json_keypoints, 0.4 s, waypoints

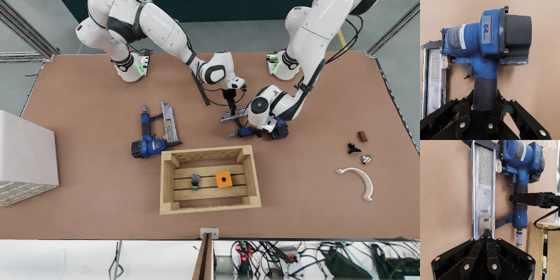R 324 155 34, 48 23 -85, 83 19 52, 0. L 435 285 22, -10 20 -97, 97 23 -5, 55. Camera 824 27 937, -34 -2 -94, 0 100 -2
{"right": {"points": [266.7, 127.4, 135.6, 315.2, 153.1, 28.4, 332.3, 156.9, 39.0]}, "left": {"points": [446.8, 260.6, 139.2, 471.1, 293.8, 20.5, 398.3, 276.5, 24.4]}}

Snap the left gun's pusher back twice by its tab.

{"right": {"points": [259.3, 92.9, 183.5, 307.0, 111.7, 74.6, 324.6, 114.4, 84.6]}, "left": {"points": [444.5, 261.1, 138.0, 448.1, 290.3, 20.4, 414.8, 282.5, 22.4]}}
